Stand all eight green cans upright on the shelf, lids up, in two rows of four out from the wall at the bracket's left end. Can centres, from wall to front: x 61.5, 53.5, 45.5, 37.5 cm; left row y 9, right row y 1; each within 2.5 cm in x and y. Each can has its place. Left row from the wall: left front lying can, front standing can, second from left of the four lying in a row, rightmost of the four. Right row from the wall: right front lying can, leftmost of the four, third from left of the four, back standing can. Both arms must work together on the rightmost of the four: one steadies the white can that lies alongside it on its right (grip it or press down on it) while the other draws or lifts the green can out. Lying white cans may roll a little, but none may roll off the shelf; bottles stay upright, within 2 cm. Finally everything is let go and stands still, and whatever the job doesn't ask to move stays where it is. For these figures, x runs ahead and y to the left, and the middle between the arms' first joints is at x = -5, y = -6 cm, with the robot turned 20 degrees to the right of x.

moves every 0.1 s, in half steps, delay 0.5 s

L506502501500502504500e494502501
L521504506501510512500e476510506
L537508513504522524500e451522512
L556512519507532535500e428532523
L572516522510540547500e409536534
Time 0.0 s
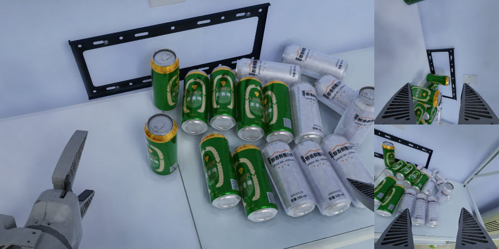C554 R580644333504564577590464525119e629609216 L454656343510539592503408539119e451616179

L582518523515548555500e396538547
L580522523518552563500e385536563
L574526523520552568500e382532577
L567526526523554572500e384524591
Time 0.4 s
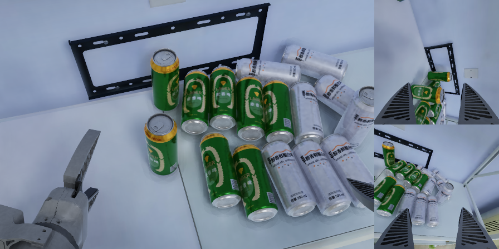C554 R580644333504564577590464525119e629609216 L459658345515539591522409535119e443619182

L553526527525552572500e388512598
L537524531527548572500e399500601
L525522530526544568500e410490598
L513518531526538562500e426484591
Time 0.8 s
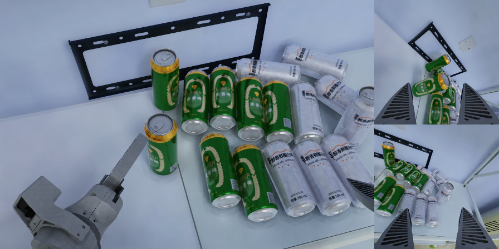C554 R580644333504564577590464525119e629609216 L474663349528538588567426511119e423625193

L505514530521530552500e443482577
L500508524516522539500e459484560
L499504516510512523500e477488536
L501504506503504510500e489496515
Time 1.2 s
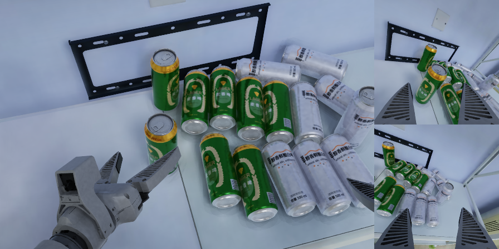C554 R580644333504564577590464525119e629609216 L481667355537539584591469474119e404626210

hold
hold
hold
hold
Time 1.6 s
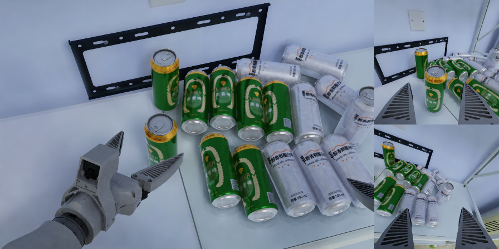C554 R580644333504564577590464525119e629609216 L481669360539540583591498458119e395624222

L503506508500500500473
L507510515500500500473
L506510524500500502489
L506510526
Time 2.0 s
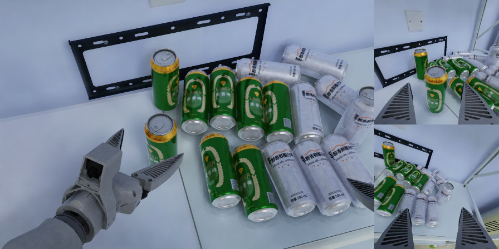C554 R580644333504564577590464525119e629609216 L481669360539540583591499458119e394624224

L506510526
L506510526
L506510526
L506508526
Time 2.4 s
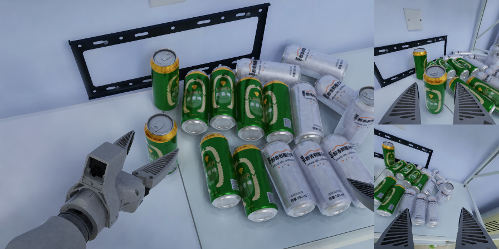C554 R580644333504564577590464525119e629609216 L483671362539541583591500458090e395625227

L506508524
L504508522
L504506520
L504506520
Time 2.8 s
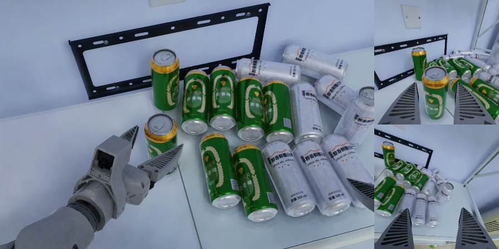C554 R580644333504564577590464525119e629609216 L485673367539541583590500457091e396629232

L501504514
L497502508502500500460
L496500502502500500460
L498498502502500500460
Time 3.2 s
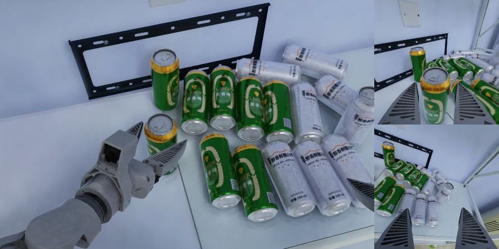C554 R580644333504564577590464525119e629609216 L486675370539541582590499457091e397631236

L498498500500500500460
L498498500500500500460
L498488500
L500476500
